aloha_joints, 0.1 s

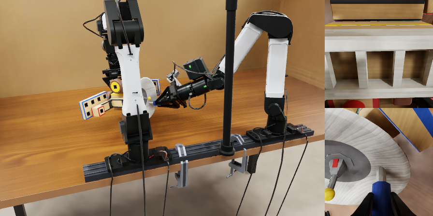R joints 54 95 32 36 -7 47, 228 108 99, 42 79 -45, 38 -60 -70, 17. L joints 1 103 87 -84 6 49, 285 235 143, -18 -11 -98, -73 -65 20, 63. Camera -722 420 517, 87 -30 -40, -33 -95 -1
[0.026, 1.794, 1.512, -1.468, 0.097, 0.856, 0.66, 0.942, 1.654, 0.560, 0.633, -0.117, 0.824, 0.18]

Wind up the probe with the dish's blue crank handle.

[0.025, 1.803, 1.516, -1.465, 0.075, 0.861, 0.24, 0.896, 1.573, 0.595, 0.589, -0.124, 0.796, 0.00]
